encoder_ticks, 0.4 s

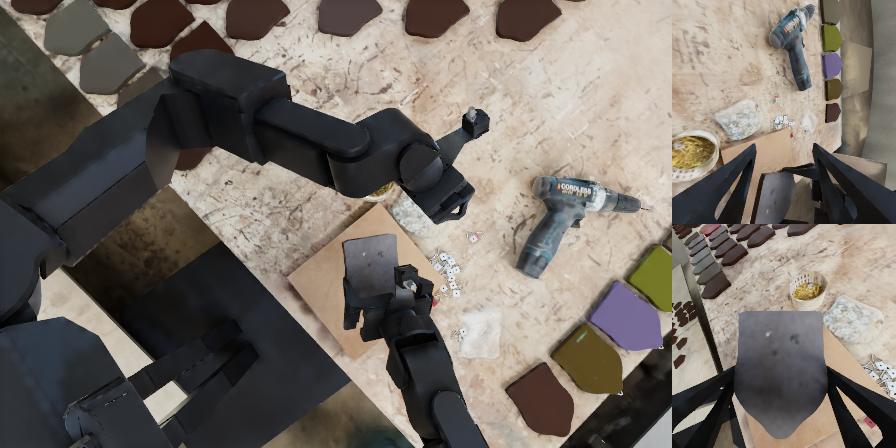R joints -68 44 104 -118 -81 -10 24, 326 -34 109, 13 71 -69, 87 -42 -26, 93. L joints 53 -19 -54 103 79 65 -65, 475 8 185, 27 -52 -81, -3 -84 54, 64. Camera 287 20 819, 6 8 -100, 82 -58 0
1270,2547,3237,710,1127,1934,2323,93,2650,1837,1439,3222,2943,2792,1307,64

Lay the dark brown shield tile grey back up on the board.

1247,2463,3340,679,1267,1754,2468,76,2836,2051,1159,2802,2929,2754,1162,46
